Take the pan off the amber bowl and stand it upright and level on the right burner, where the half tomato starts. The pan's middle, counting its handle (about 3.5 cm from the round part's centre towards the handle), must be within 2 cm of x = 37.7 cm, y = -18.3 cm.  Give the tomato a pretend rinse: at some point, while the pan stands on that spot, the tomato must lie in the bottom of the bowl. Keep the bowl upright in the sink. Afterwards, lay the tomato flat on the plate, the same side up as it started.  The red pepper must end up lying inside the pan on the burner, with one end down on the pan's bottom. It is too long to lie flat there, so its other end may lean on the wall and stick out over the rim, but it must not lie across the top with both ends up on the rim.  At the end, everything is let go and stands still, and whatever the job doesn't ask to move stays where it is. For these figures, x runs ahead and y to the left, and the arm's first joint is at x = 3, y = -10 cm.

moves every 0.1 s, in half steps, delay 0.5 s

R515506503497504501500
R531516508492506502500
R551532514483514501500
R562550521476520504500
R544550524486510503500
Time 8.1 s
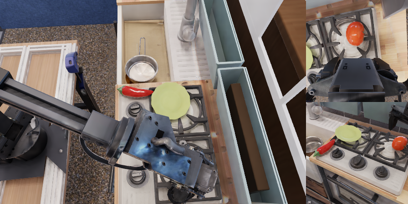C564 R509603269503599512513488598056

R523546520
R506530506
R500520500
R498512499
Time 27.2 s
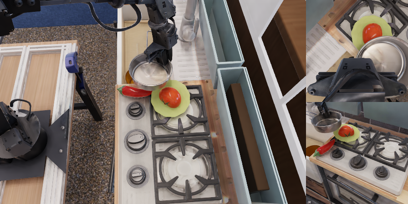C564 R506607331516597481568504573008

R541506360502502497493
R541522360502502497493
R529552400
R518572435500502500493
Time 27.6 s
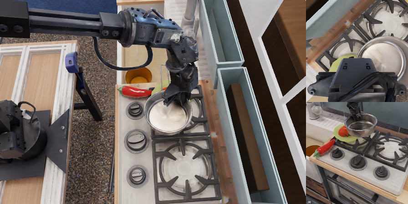C564 R515607302517597481565504576008

R506558476
R502536497
R502514504500500500524
R503502502501500498524
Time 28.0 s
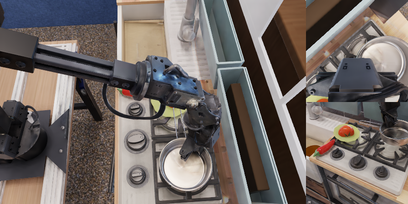C564 R522611277519596482565501576008

R504498500501500498518
hold
R503496499
hold
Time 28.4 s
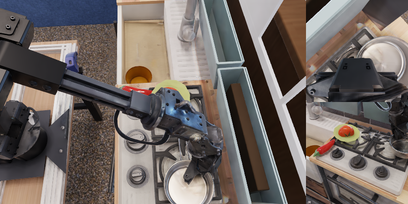C564 R523619275519596482564502577010

R503496499
R503496502
R503498502
R503496499
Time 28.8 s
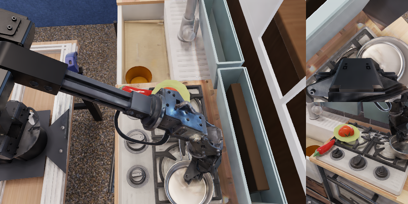C564 R523619275520596482564501577030

R503496499
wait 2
R503496499
R503496499
hold
R502478501
R502458501
R491442528506500506508
R489424555512500508508
R480442590512498508510
R472466617510498507506
R463484631512496508509
R459492633512494510506
R457496625510496511509
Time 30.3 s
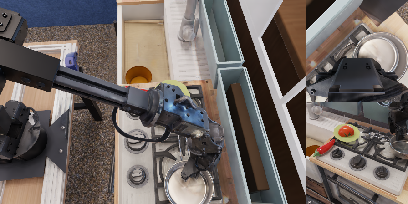C564 R521614277513598484566503575035

R459500621511496509506
R471508586509494508506
R481514547507494507500
R492512516504498505500
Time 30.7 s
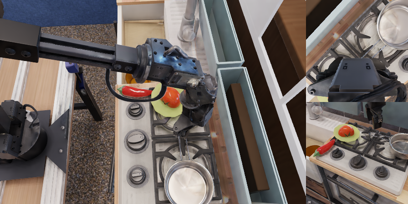C564 R516608297509599492566500575046

R496510502
R497508498
hold
hold
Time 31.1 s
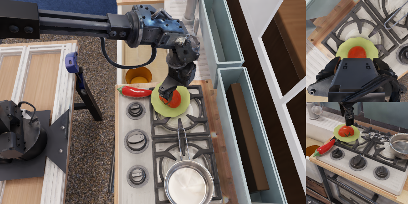C564 R510609317504600499564498577055

hold
hold
hold
hold
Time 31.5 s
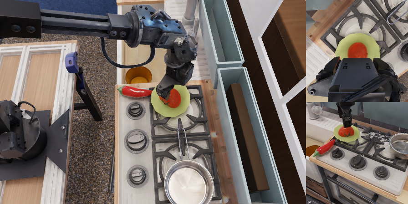C564 R509610318502600500564499577055

R502512501
R503526499
R500536500
R498538499
R498528499
R498518499
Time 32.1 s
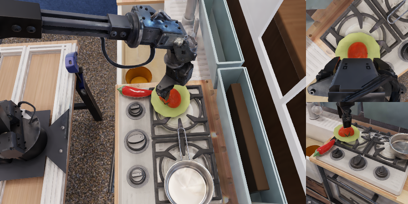C564 R509611318502600500564498577055

R500508500499502502473
R500502500501502503473
R499500497502500501484
R501498498500500500491
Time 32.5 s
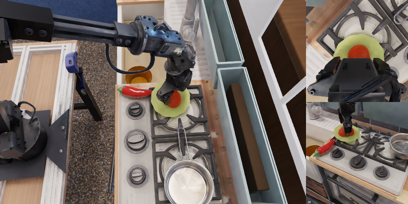C564 R509617318502600500564499577055

R500498500500500500491
R501500498500500500491
hold
hold
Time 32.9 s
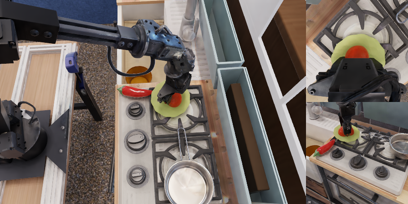C564 R509619318501600500564499577038

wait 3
R500478500
R500458500
R474454533
R453458569499498497490
R432472597499494497490
R417488613500490500490
R418514609500490500490
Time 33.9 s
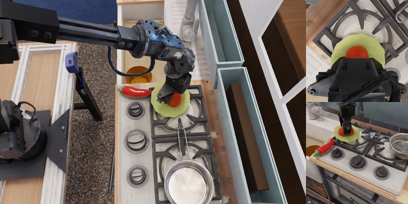C564 R508618318499600500564500577038

R422536606501488498490
R443576573498490499490
R464608541497490501490
R481614511495496504490
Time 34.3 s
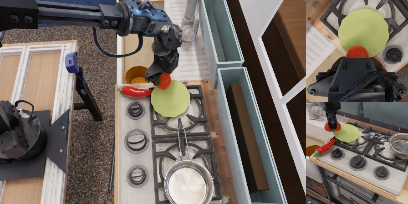C564 R501613330500600501567499574038

R491600496
R496576495
R496558495
R497548498
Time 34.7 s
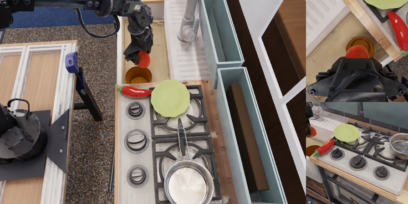C564 R489625348502600503562497578038

R496546500
R497538498
R497530498
R499514502500500500514
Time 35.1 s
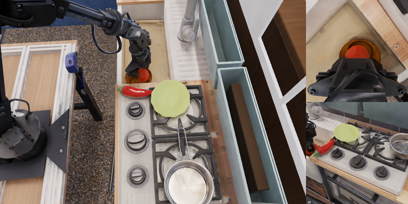C564 R488639348501600501562498579038

R499504502500500500508
hold
hold
hold
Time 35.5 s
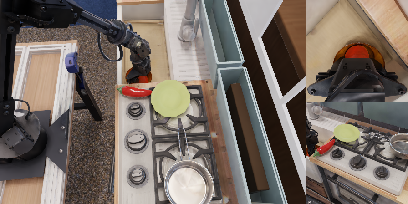C564 R488648348500600500562500579038

hold
hold
hold
hold
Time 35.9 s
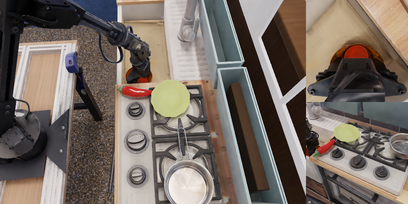C564 R488649348500600500562500579045

hold
R502484501
R502466501
R498460499
R502454501
R500478500
R500500500
R498506499
R498502496
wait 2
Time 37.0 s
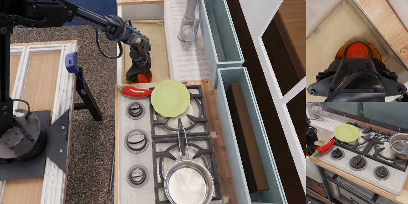C564 R488643348500600501562499579045

R498516499
R498532499
R497536498
R497530498
R498516499500500500483
R498506499500500500483
R500500500500500500490
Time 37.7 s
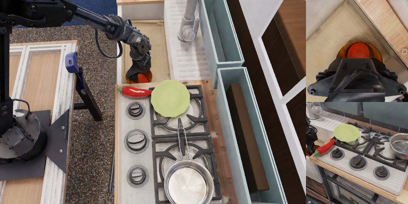C564 R488645348501600501562499579045

R500500500500500500492
R500500500500500500492
R500500500500500500492
hold
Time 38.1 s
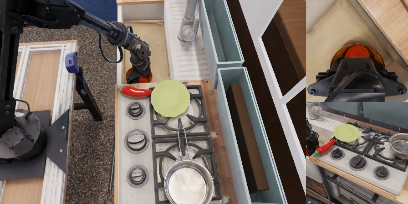C564 R488649348501600501562499579037

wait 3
R500480500
R500462500
R500440500
R501422503
R502398501
R502378501
R519372486
R532378469503498495490
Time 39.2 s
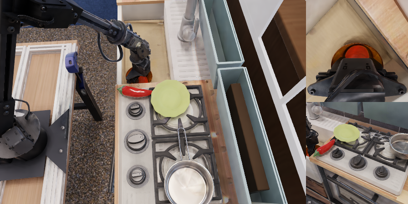C564 R488644348500600500562500579037

R556414436503498495490
R574446407
R583478387501504498490
R584494381
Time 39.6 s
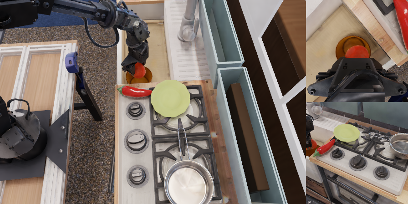C564 R486627346497600499562503578037

R569516401498506499490
R552532424
R525538461
R509530487
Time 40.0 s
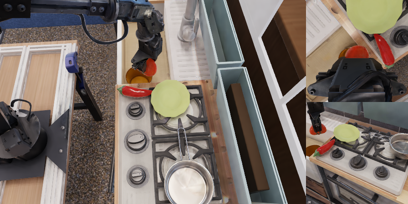C564 R496614335499600501558500581037

R503514499500498500516
R500506500500498500516
R501502498500498500512
hold
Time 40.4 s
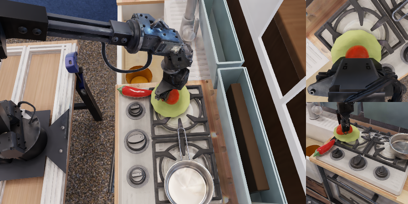C564 R508616318500600500560500580037

hold
hold
hold
hold
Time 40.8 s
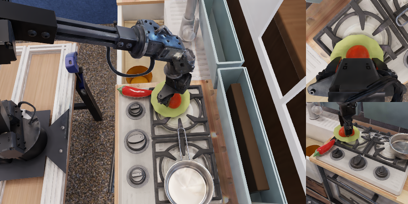C564 R509618318501600501560499580051

hold
hold
hold
R500482500
R500462500
